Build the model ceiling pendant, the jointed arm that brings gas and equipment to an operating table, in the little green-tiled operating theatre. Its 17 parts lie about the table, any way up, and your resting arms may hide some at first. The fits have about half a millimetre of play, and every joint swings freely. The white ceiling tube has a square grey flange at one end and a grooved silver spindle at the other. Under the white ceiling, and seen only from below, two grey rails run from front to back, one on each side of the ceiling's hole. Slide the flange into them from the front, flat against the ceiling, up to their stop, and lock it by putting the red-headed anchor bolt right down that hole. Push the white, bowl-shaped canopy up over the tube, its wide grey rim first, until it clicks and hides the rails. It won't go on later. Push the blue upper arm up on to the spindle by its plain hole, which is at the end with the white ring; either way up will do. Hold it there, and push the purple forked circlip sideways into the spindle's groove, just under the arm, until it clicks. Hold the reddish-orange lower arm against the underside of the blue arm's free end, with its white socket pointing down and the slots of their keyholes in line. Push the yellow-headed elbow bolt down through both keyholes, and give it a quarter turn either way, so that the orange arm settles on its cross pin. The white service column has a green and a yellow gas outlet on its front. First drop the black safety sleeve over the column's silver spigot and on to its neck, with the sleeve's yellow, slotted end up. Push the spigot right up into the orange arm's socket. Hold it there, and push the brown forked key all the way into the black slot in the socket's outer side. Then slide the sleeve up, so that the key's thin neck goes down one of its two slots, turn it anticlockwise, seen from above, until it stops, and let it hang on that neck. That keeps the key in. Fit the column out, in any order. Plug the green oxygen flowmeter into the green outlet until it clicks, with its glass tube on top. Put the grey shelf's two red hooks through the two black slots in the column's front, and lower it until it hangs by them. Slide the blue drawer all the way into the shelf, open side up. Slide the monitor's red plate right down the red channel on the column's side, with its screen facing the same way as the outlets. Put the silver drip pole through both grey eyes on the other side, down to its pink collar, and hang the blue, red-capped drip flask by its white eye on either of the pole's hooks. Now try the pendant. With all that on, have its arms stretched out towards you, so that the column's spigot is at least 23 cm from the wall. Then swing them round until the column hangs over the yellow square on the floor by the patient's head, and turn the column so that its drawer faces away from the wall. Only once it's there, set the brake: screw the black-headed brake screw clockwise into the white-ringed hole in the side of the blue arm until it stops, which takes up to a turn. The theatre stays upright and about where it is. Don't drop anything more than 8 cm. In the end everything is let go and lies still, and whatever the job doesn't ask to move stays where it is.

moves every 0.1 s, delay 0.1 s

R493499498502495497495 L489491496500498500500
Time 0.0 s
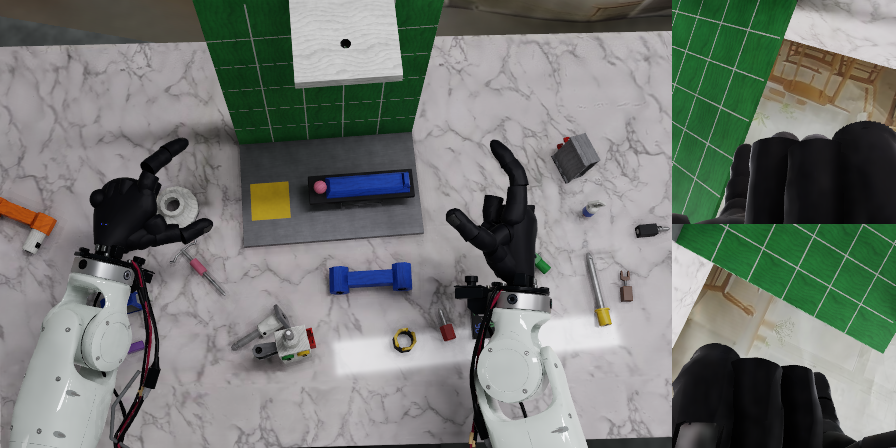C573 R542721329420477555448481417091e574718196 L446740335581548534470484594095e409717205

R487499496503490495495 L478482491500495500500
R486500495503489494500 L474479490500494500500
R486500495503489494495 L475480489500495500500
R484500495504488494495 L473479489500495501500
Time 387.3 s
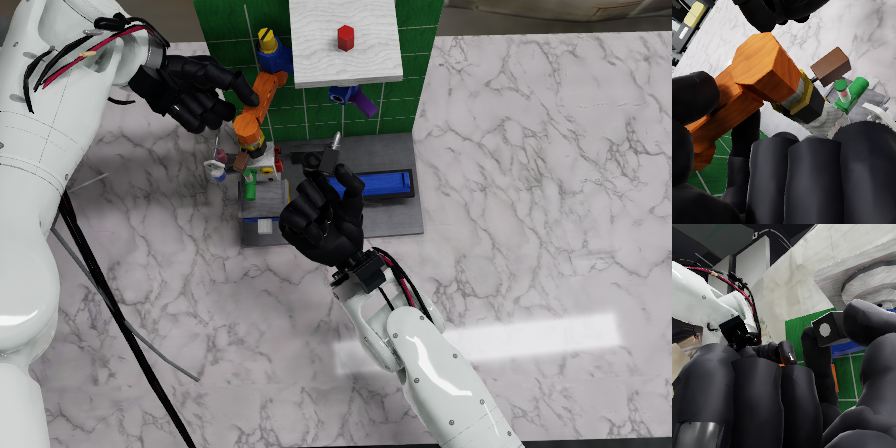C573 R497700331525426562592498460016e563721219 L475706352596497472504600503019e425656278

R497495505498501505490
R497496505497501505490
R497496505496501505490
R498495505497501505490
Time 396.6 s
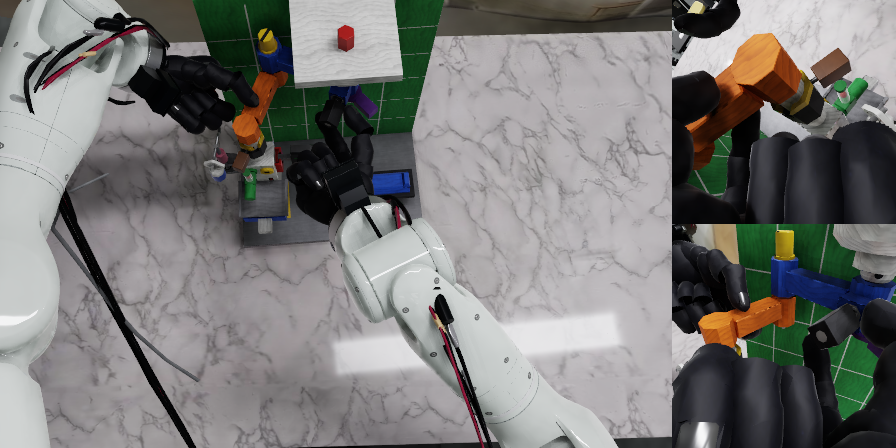C573 R499696344507478597559422478035e566713244 L474706352596497472504600503019e425656278

hold
hold
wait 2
R499501501506499503500
R497502502511497506500
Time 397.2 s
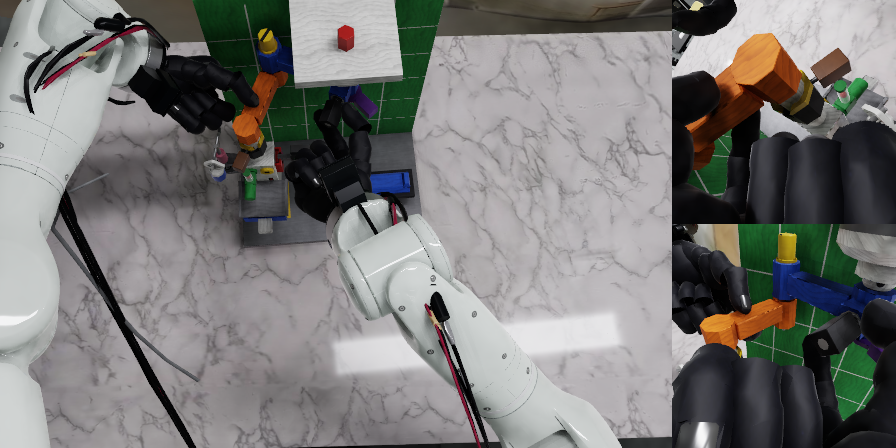C573 R499695345507475596561425475035e566713244 L474706352596497472504600503019e425656278

R498507500508498504492
R500506500504499502492
R501502500502500501467
R501502500500500500471
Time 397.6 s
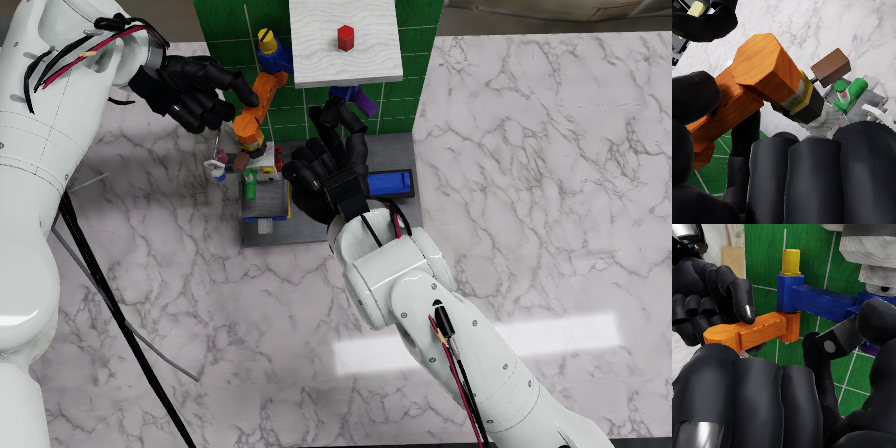C573 R498696345507467594565430471015e567714240 L475706352596497472504600503019e425656278

R500502500499500500489
R500501500499500500490
R500501500500500500490
R500501500502499508490
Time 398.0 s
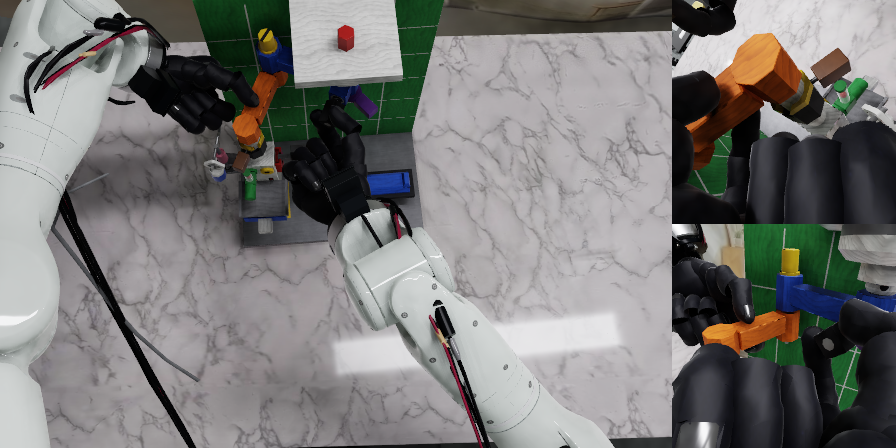C573 R498696345507467594565429471015e567715239 L475706352596497472504600503019e425656278

R500500500503499516490
R500500500503500519490
R500501500504500519490
R500501500504500518490
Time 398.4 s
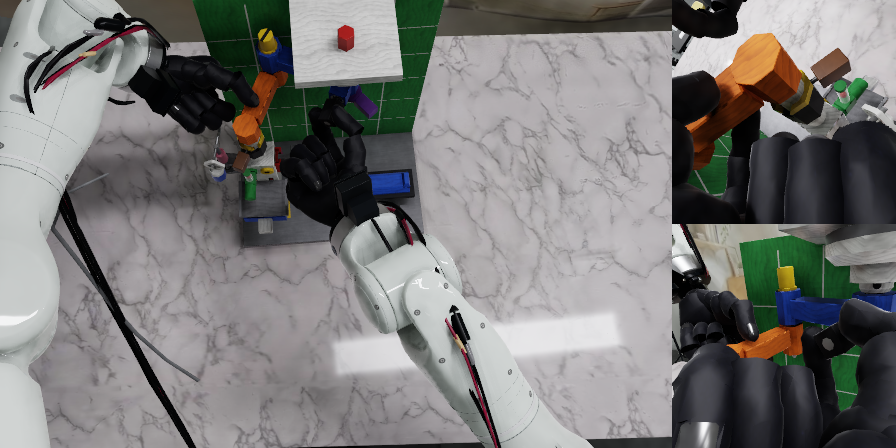C573 R498696345515465593580449468015e565718233 L475706352596497472504600503019e425656278

R500501500504500518490
R500501500504500519490
R500501500504500519490
R499501500505500518490
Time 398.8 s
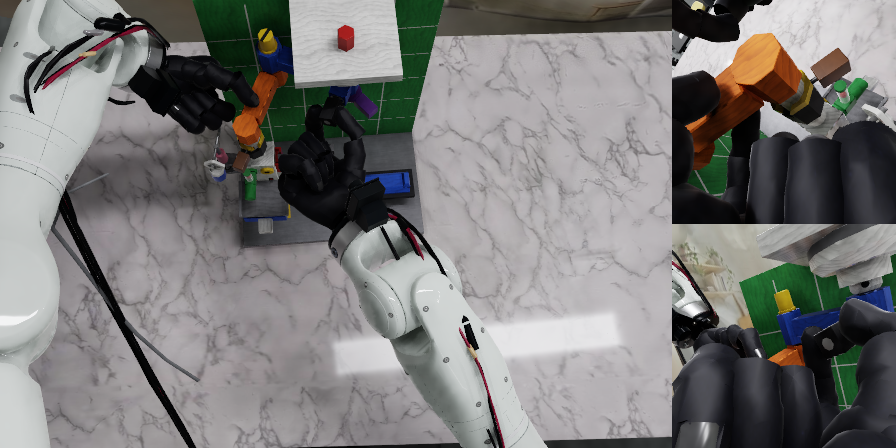C573 R498695345524465590591475466015e560720226 L475706352596497472504600503019e425656278

R499501500506500518490
R499501500506500518490e481504488
R499501500506500518490
R499501500507499518490
